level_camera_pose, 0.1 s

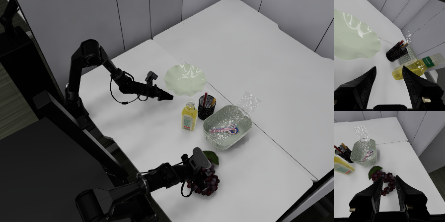R 143 1040 441, 66 65 38, 48 2 -87, 31. L 5 1150 874, 92 39 1, 28 -64 -72, 66. Camera 1259, 0 83 56, 100 0 0
R536760360566565538548502413031 L501788469592539501528436428066

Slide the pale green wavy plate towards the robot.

R536760360566565538549502413032 L499790475589546503540427445058
